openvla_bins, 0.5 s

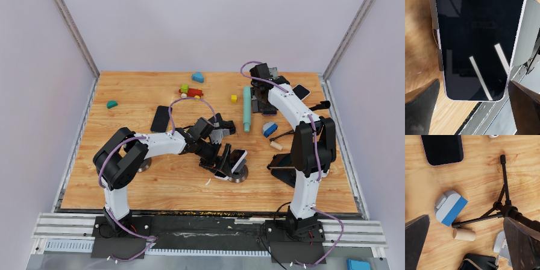R 284 -105 1024, 42 0 91, 91 -7 -41, 90. L 75 138 971, 72 46 51, 57 2 -82, 81. Camera 959, -1 -51 -86

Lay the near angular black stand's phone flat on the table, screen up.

130 164 93 85 91 84 254 128 129 128 127 128 128 139
